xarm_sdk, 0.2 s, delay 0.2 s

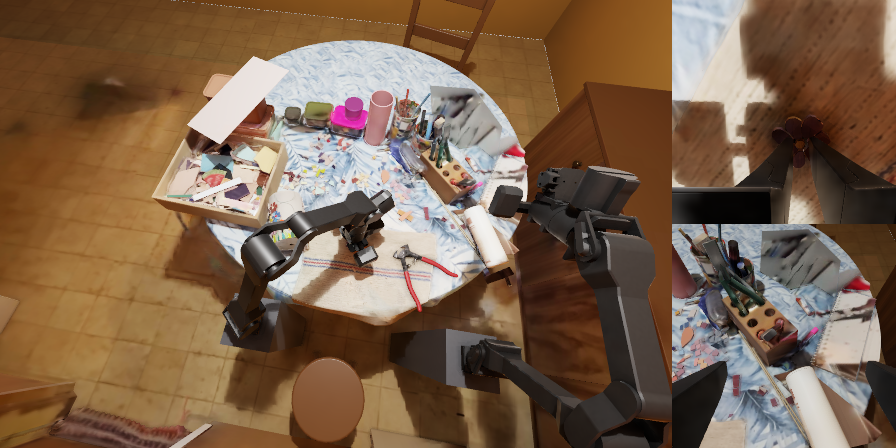R 354 -296 290, 77 5 -64, 4 -100 -3, 86. L 273 61 19, -1 2 -100, -82 -57 0, 10. Camera -7 71 815, 39 6 -92, 16 -99 1
right.set_servo_cartesian([354.4, -296.0, 289.9, -177.6, -50.4, 0.4])
right.set_gripper_position(850)
left.set_servo_cartesian([272.6, 60.5, 19.2, -179.8, 1.6, -55.5])
left.set_gripper_position(100)

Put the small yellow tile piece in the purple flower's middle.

right.set_servo_cartesian([354.4, -296.0, 290.0, -177.6, -50.4, 0.4])
left.set_servo_cartesian([272.3, 60.8, 28.4, -179.8, 1.7, -55.5])
left.set_gripper_position(113)
